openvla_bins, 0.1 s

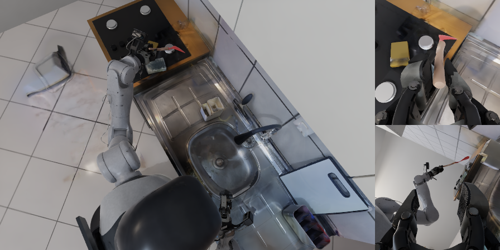R 168 308 954, -2 -100 -5, 32 -5 95, 58. L -165 -368 1051, 46 -60 65, 88 42 -22, 10. Camera 1203, 0 -31 -95

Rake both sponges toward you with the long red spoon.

128 128 128 128 128 128 123 135 133 128 128 128 131 0
